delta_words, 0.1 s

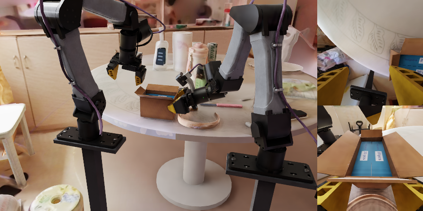R 54 372 861, -91 36 20, 22 2 97, 73. L -121 297 913, -12 95 29, 96 18 -21, 80. Camera 430, 0 41 91, 100 0 0

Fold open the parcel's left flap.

R right 1 down 3 near 1 tipnear 1 close 39 L left 2 down 1 tipaway 0 open 1
